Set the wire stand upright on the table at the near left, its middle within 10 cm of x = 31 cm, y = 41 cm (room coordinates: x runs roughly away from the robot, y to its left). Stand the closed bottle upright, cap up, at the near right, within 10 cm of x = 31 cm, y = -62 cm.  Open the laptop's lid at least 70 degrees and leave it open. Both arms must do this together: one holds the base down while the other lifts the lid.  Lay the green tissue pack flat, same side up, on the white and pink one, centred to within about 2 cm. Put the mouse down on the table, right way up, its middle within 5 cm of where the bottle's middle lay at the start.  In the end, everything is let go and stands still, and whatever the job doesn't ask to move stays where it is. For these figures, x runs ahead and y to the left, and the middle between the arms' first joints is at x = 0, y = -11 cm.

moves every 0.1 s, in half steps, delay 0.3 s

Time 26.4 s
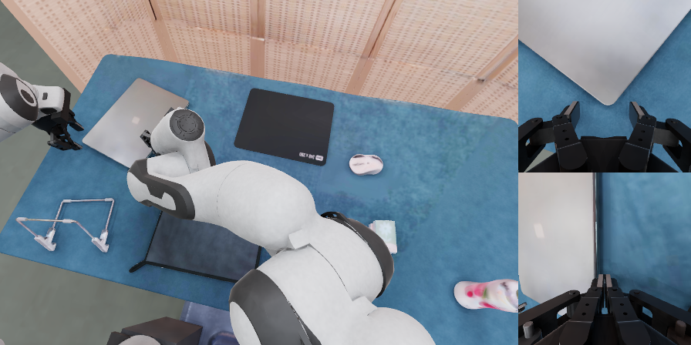C567 R423692349451583526573555461001e517593251 L363692359512599503516501401059e400565269

L513500505
L513500503
L506500499
hold
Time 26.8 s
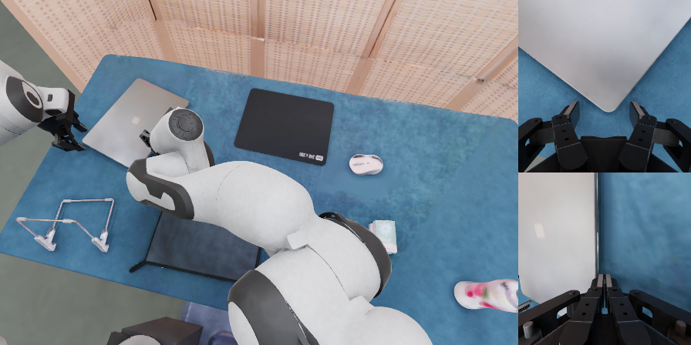C567 R422692349451583526573555461001e517594251 L365693360512599503516501401059e401565269

hold
hold
hold
R496498503 L500500502
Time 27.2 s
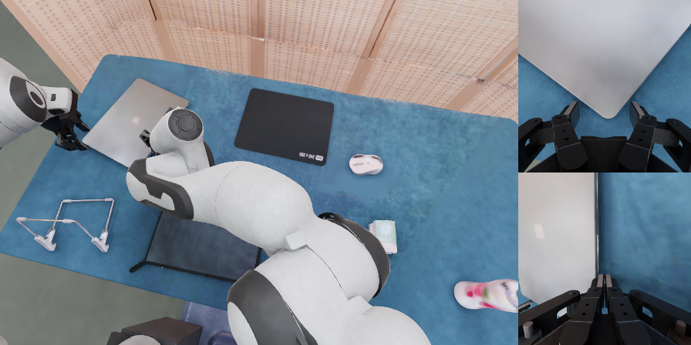C567 R422692349451583526574555461001e517594251 L365693360512599503516501401059e401565269

R495498503 L503500504
R495500503 L507500503
R495500503 L506500501
R495500503 L504500499
R495500503 L506500499
R492500502 L508500500
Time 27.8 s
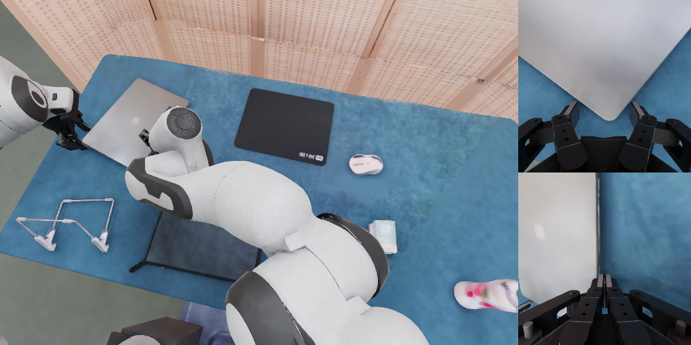C567 R422692349452584525574555461001e516594251 L366693360512599503515501401059e401565269

R490500502 L512502500500500498500
R490500502 L518502500
R488500500 L522502499497500496500
R486500501 L526502499
